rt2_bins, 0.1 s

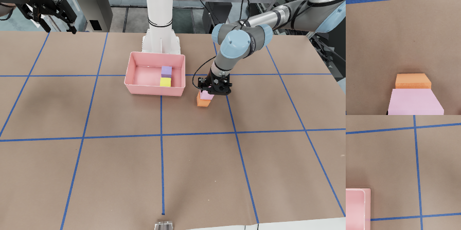R 309 -345 356, 0 0 -100, -8 -100 0, 88. L 404 238 113, -10 1 -99, -9 -100 0, 61. Camera 801 8 698, -41 7 -91, 5 100 5

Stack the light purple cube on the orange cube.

0 128 128 128 128 128 128 0 128 129 127 128 128 128 176
